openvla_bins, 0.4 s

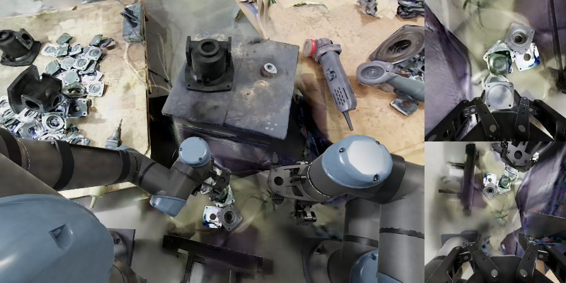R 217 150 596, 2 40 92, 4 -91 40, 88. L -36 148 813, 2 40 91, -48 80 -34, 68. Camera 871, -2 -40 -92

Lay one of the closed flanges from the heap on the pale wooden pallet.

128 128 128 128 128 128 255 128 129 127 128 128 128 127
